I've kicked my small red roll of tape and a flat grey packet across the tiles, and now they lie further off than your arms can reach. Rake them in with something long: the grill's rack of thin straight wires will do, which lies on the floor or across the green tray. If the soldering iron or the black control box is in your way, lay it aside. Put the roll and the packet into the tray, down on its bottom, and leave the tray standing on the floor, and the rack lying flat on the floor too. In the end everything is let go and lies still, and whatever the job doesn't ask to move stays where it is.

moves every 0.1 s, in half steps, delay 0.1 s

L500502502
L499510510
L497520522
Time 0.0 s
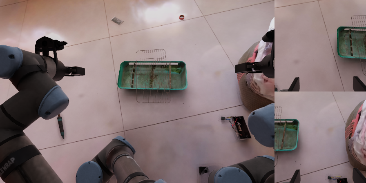C562 R588635337500588547600502495087 L418636345501588548600500498088

L496536536498500502500
L498552552
L502570566498500504500
L511586579498500506500
L524600591500500506500
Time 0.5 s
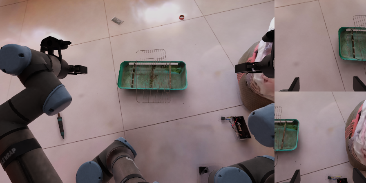C562 R588635337500588547600502495087 L417642351500588547600501498088

L539614598501500508500
L555628603503500508500
L575638601505500508500
L595648596507500508500
L614654586509500507500
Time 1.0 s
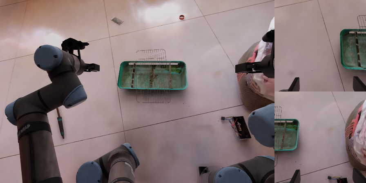C562 R588635337500588547600502495087 L423659365497588548600505498088

L631658571510498505500
L646658554514498503500
L659656535516498503500
L665650513518498501500
L668642493518498499500
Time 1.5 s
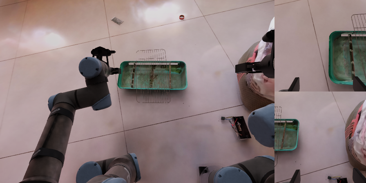C562 R588635337500588547600502495087 L443682376494585553600508499088

L666632471520498497500
L659622453520500495500
L650608440520500493500
L635596429520500493500
L621582424517500491500
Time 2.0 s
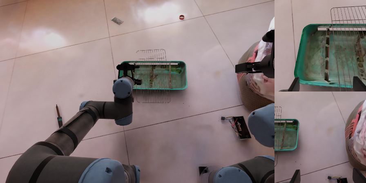C562 R588635337500588547600502495087 L468702372495579561600506500088

L605570421517500491500
L587556424515500491500
L572544431514500493500
L554534442510500493500
L537524457508500495500
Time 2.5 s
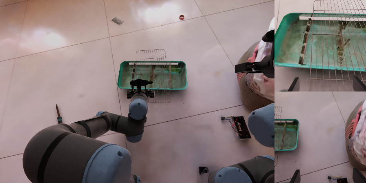C562 R588635337500588547600502495087 L483712361498574568600502500088

L524514472
L513508483
L507504491
L502502496
hold
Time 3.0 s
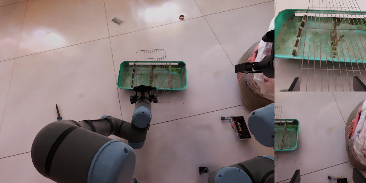C562 R588635337500588547600502495087 L487714357500572570600500500088

hold
hold
hold
L500508496500500500461
L499516492500500500461
L499520488500500500461
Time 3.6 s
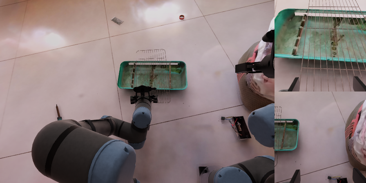C562 R588635337500588547600502495087 L487715357500572570600500500088

L499524488
L499522488500500500476
L499522488500500500491
L499518490
L500516494
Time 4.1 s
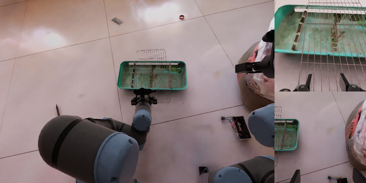C562 R588635337500588547600502495087 L487718355500572570600500500049

L500514500
L500512504
L500510506
L501508508
L501508510
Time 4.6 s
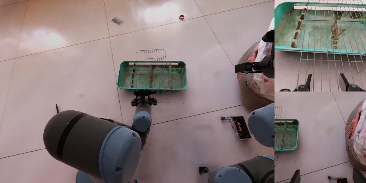C562 R588635337500588547600502495087 L486720355499572570600500501049

L501506510
L501506508
L501506508
L501506508
L501504508
